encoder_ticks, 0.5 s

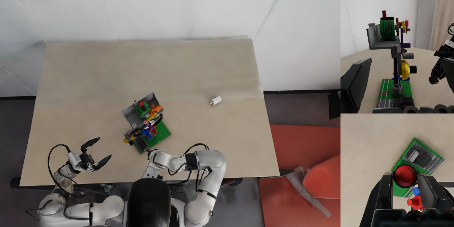R joints -89 -40 74 -34 -13 30 71, 231 30 119, 30 24 -92, 27 91 32, 26. L joints -75 117 -122 -17 -109 -60 -66, 226 211 241, 62 -77 13, -78 -63 -1, 78. Camera 26 -43 1092, 38 1 -92, 4 -100 1
1032,1592,2893,1659,1895,2390,2861,26,1197,3377,656,1858,806,1365,1298,78

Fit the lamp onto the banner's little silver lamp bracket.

953,1518,2942,1702,1776,2132,2809,0,1197,3377,656,1858,806,1365,1298,79
